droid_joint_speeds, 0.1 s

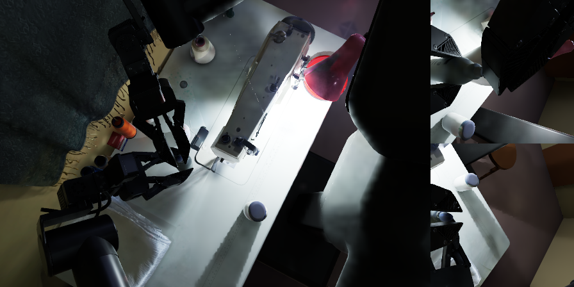R joints -56 -21 71 -87 -14 6 83, 288 103 342, -58 49 -65, 64 77 1, 14. L joints -36 42 -57 -75 15 -24 -88, 287 102 242, -54 -63 -56, -77 64 2, 35. Camera 179 149 1000, 8 -16 -98, -88 -47 0

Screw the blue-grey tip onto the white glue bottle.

[0.04, 0.04, 0.03, 0.12, 0.04, -0.11, -0.02, 1.00, 0.00, 0.00, -0.01, 0.00, 0.01, -0.01, 0.01, 1.00]
